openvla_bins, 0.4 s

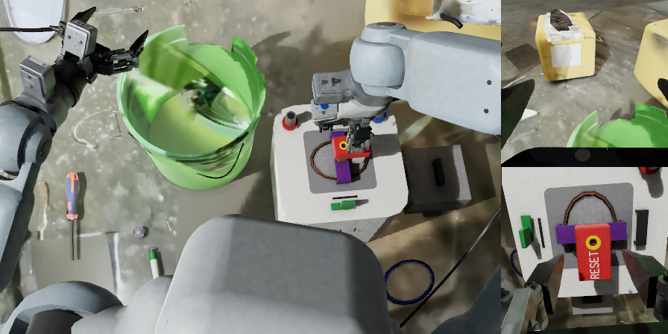R 179 -54 1155, -2 33 95, -9 -94 32, 54. L -219 -252 1070, 41 -72 56, 90 41 -14, 101. Camera 1450, 0 -32 -95

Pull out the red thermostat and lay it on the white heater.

127 133 148 127 130 129 139 128 128 128 128 128 128 255
